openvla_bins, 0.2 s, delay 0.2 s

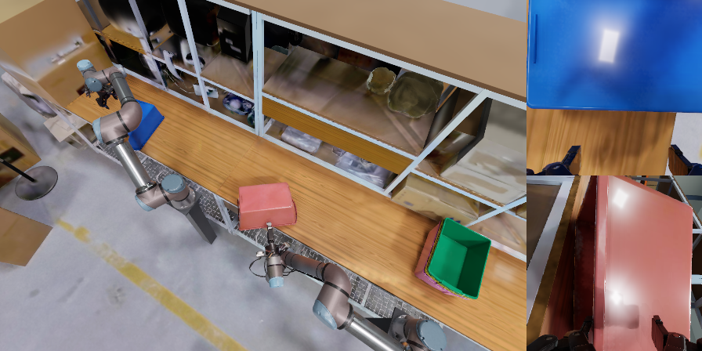R 33 276 1430, -11 -91 41, 1 -41 -91, 61. L -1022 -483 1734, 0 48 88, -34 82 -45, 88. Camera 1479, 0 -48 -88

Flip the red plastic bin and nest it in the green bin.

127 122 121 128 128 128 178 128 128 128 128 128 128 255
